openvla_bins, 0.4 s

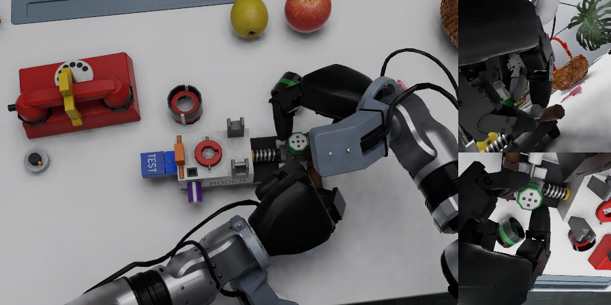R 90 -13 744, -31 62 72, -76 -62 20, 27, tips 4 66 128, 3 100 122, -41 42 60. L 96 59 747, 13 -37 92, -96 18 21, 13, tips 7 -73 117, 3 -100 123, -40 -49 61. Camera 776, 0 -34 -94

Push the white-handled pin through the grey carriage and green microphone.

128 128 128 128 129 128 32 128 128 128 128 128 128 128 128 128 128 126 129 128 128 128 0 128 128 128 128 128 128 128 128 128
